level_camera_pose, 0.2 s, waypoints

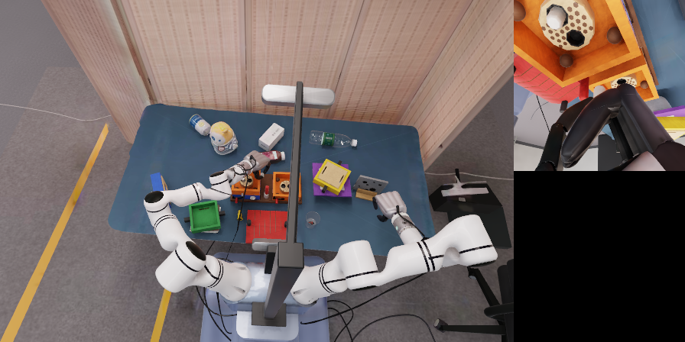R 465 1114 455, -24 97 4, -17 -8 98, 23, tips -16 93 120, -32 113 146, -32 73 91, -46 74 76, -62 80 65. L 35 1160 637, 42 87 -27, 54 0 84, 12, tips 14 93 111, 41 108 144, 35 74 84, 48 75 70, 64 78 60. Camera 1301, 1 87 49, 100 -1 0
R616779364476597504483492598023t500500500i500500500m500500500r500500500l500500500 L509790409542587473554500584012t500500500i500500500m500500500r500500500l500500500

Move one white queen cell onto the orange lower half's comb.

R616779364476597504483492598029i500499500 L520793408542587473555500584000
